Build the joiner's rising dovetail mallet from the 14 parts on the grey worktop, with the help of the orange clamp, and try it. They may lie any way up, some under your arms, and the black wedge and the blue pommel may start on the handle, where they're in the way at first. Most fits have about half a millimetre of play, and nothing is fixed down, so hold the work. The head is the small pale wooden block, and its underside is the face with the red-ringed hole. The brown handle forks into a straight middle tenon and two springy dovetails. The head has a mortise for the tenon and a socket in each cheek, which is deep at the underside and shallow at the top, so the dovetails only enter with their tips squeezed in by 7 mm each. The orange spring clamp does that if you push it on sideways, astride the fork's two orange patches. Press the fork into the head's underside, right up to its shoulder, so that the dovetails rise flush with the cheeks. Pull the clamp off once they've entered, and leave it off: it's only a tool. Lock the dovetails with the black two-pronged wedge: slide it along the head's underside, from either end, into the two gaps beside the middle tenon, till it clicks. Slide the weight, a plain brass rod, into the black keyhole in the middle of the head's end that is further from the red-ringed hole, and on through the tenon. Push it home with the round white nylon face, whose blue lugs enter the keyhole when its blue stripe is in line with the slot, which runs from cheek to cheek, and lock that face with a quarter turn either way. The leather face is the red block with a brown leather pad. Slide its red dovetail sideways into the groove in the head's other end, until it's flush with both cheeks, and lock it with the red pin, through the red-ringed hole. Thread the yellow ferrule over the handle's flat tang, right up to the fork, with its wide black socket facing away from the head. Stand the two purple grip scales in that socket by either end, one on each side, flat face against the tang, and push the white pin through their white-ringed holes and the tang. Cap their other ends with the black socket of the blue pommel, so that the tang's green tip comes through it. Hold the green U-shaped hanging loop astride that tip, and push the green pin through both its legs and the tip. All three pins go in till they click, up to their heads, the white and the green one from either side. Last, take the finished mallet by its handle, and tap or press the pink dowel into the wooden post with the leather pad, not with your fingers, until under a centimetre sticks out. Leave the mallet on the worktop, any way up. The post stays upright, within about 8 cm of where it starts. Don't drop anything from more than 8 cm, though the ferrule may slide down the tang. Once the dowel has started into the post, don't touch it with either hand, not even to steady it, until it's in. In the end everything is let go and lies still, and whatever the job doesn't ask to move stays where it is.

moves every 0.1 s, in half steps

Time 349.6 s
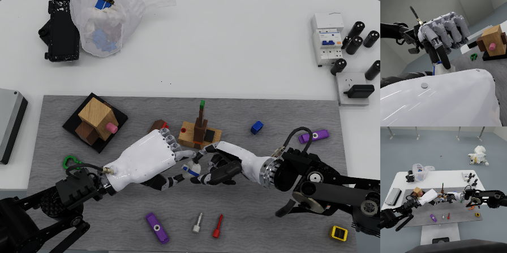C568 R501690301401508493499555584037e600634259 L498689303582556485554434552037e398656249

R502502500500500498467
R502502500500500500467
R502502500
R502500500
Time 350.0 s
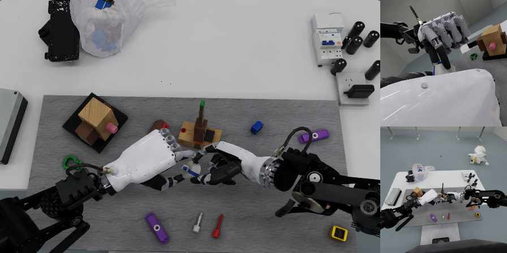C568 R501690301401508493499555584037e600634260 L498689303582556485554434552037e398656249

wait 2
L500498500500500500518
L500500500500500500518
L500500500500500500515
L500500502500500500505
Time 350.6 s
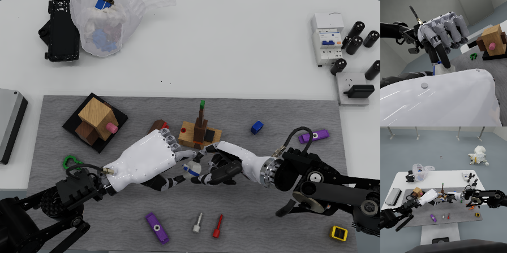C568 R501690301401508493499555584037e600634259 L498689303582555485554434552045e398655249

hold
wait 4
L476484504
L451468509
L442480525495494509517
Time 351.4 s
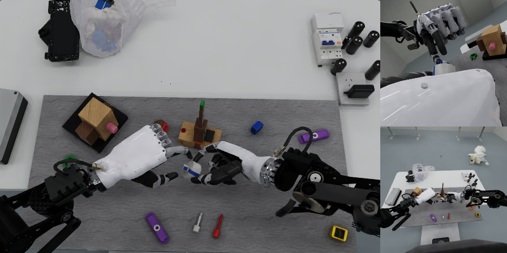C568 R501690301401508493499555584037e600634259 L492685304582555484554435553048e396653248

L449500537488488517517
R522504504513498491490 L470522547484484522510
R545506510524496480490 L487538553480480524500e512498519
R555502513528498477490 L501548552478480522500
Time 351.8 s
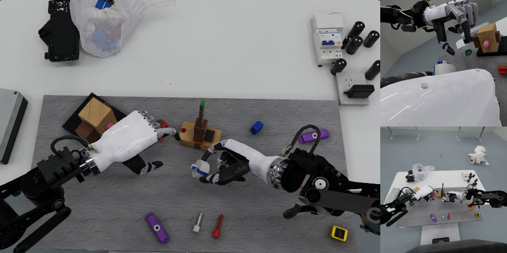C568 R507691302402518493502545590037e602632258 L487691314574565486555452568059e395649250

R555502511530498477490 L508548547480480522500
R535502505517498486490 L509528527489488513500
R533502505515498487490 L513524527489488511500
R547504510524496482490 L510544539482480520500
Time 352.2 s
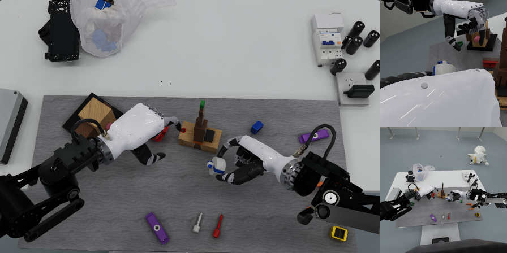C568 R516692304405532495505529596037e605628254 L487699321567573487551467580059e401651255

R557504511530498477490 L518550546482476522500
R557504511530498477490e514472481 L524546546484476522500
R555504509528498477490e512474481 L526546542484476522500
R555502511528498475490 L528544542484476522500
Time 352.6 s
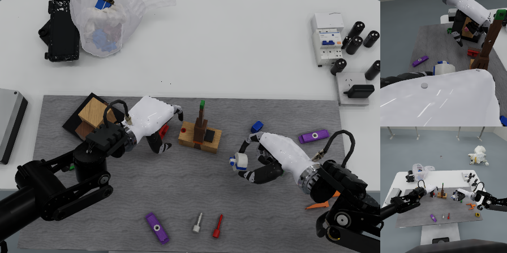C568 R528693307413548502506506600037e608623250 L489710331557582489538486591059e412653263

R555504509526498475490 L530546539484476522500
R555504509528498477490 L534544539484476522500
R555504509528498477490 L526524522491488511500
R555506509526498475490 L520502504
